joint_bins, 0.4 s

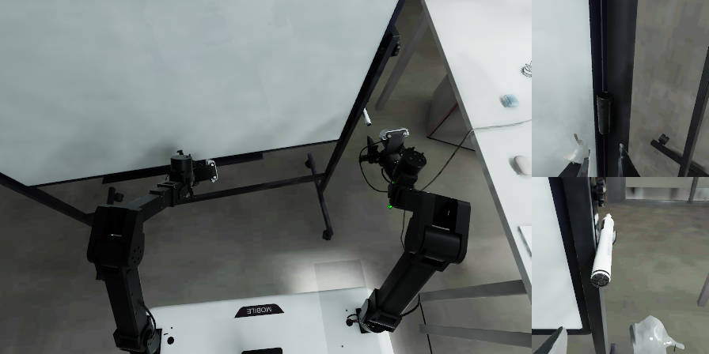R joints -22 116 57 47 -27 -4, 520 -424 100, 97 10 -22, 10 -100 -1, 37. L joints -13 127 76 6 -14 78, 537 215 -26, 70 7 -71, -71 -6 -70, 20. Camera 41 -33 865, 44 -3 -90, -9 -100 -2

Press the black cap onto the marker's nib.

137 144 160 111 140 129 107 132 150 151 127 129 132 57
